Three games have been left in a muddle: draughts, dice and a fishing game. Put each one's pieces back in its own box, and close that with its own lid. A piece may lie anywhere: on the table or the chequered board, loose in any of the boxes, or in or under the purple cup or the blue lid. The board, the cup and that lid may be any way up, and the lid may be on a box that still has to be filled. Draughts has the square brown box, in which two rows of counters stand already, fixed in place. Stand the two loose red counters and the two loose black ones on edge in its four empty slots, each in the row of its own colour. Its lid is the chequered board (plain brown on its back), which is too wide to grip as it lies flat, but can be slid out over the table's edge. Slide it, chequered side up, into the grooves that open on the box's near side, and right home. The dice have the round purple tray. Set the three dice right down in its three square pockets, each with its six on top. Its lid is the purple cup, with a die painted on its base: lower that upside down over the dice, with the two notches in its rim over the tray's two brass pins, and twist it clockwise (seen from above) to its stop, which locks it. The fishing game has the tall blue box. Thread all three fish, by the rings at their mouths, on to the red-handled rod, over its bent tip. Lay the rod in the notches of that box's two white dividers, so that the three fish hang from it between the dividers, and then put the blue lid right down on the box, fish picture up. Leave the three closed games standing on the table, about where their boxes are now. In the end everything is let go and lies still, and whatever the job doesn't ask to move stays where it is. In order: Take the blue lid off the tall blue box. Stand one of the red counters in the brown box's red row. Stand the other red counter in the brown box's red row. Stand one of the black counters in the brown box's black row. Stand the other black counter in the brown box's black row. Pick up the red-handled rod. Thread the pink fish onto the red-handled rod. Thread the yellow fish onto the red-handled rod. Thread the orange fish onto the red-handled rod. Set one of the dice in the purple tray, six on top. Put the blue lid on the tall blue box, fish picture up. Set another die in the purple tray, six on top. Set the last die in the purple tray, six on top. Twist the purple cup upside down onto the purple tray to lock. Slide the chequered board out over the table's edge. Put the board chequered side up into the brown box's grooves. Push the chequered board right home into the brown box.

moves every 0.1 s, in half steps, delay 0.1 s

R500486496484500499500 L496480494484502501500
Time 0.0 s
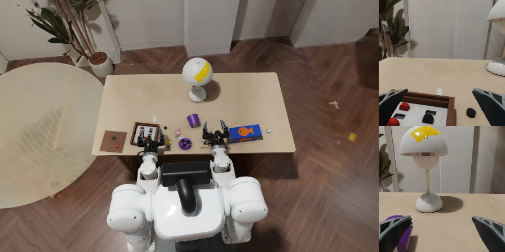C562 R536786411491508599600501509084e551769269 L449794402497515599600497504084e454769260

R502472492470500496500 L493458488468504502500
R503452488470498496500 L489432487468504502500
R503454488468498496500 L489434485468504502500
R505452488468500496500 L489434485468504502500
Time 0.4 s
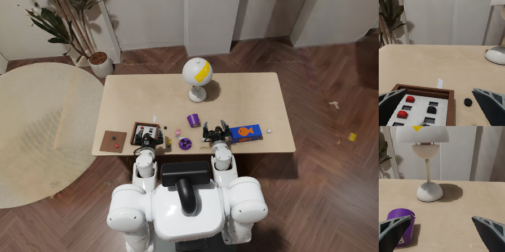C562 R537782408491537592600500510084e551770272 L448786398500545589600499501084e451769263

R505448490470500496500 L487432487468504502500
R505452490470500496500 L483438485476504503500
R502464498484500499500 L488452495484502503500
R502468496496498500500 L489464487474502502500e241430581
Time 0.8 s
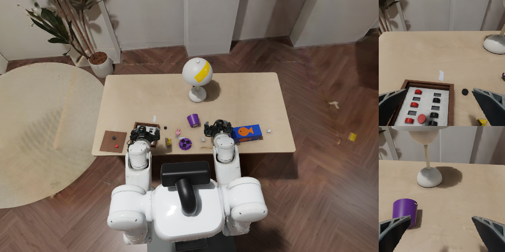C562 R538775406492552585600500510084e552771278 L446777395502556583600498499084e442769270

R507494488484500497500 L493480486474504506500e271426574
R502488500488500499500e671474562 L489492481475504509500e318428563
R500480492474500498500e734446612 L478488465463504510500e335416574
R507474478458498492500e742422649 L471476454453506511500e350400589
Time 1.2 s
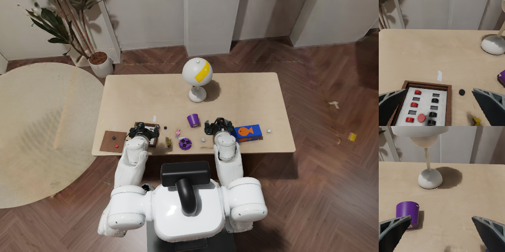C562 R537771407490554584599504509084e562769285 L446774394504566575600497498084e415761280

R515482457445496489500e719400661 L463470446449508511500e367390586
R524490439433496482500e687392663 L456472435445508511500e375376579
R535504424423494477500e702344668 L450486429443508511500e384366563
R541512412419492475500e706302667 L446498431445506511500e401364550
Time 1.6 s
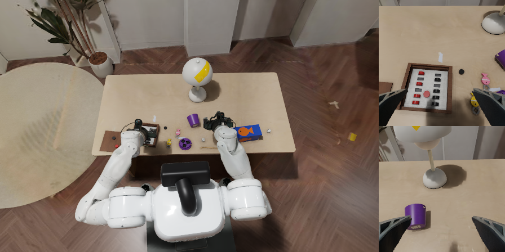C562 R533767405485564575599509512084e583760300 L443773384506585553600497493084e398745289

R551520417426494472500e676310637 L453500451461502510500e430392532
R569532416428500470500e646314613 L460502470473500508500e457420519
R577534424436504470500e611334587 L477510475478502505500
R570526442449506475500e575366559 L479510481482502505500
